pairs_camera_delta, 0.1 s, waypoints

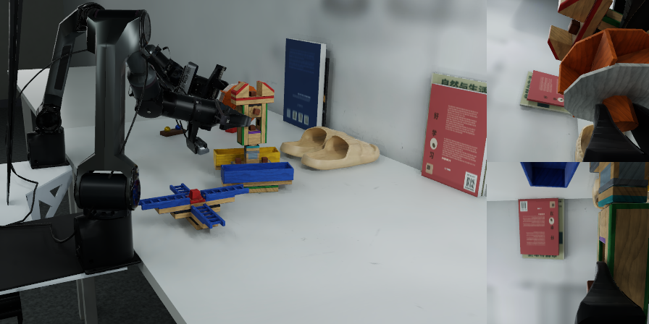R -2 -97 1280, 90 15 42, -36 -28 89, 31. L -26 -153 1383, 77 36 -53, -34 93 15, 24. Camera 451, 1 -95 -30

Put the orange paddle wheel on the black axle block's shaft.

R: position x=-1 y=+2 z=+2 rotation rx=+0.0 ry=-0.3 rz=+0.2 grip=-31 | L: position x=+2 y=+0 z=-6 rotation rx=-0.1 ry=+0.0 rz=+0.1 grip=-24
